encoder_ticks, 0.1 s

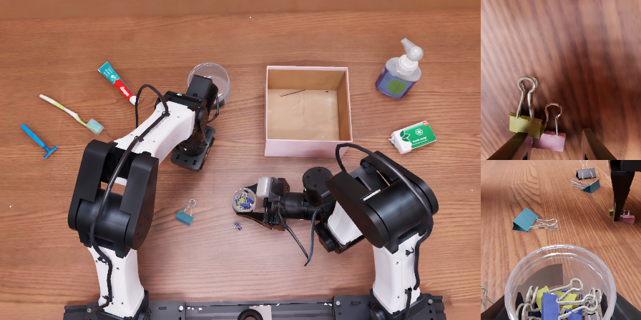R joints 29 121 20 74 -48 -20, 235 21 31, 17 94 -30, 98 -18 -1, 50. L joints -19 119 77 -49 0 -88, 347 130 13, -1 0 -100, 93 -36 -1, 33. Camera 25 32 908, 33 0 -94, -3 -100 -1
2380,3425,2279,2892,1500,1824,50,1834,3402,2929,1485,2048,1048,33

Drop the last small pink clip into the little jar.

2380,3425,2279,2892,1500,1824,45,1833,3400,2921,1491,2047,1052,34
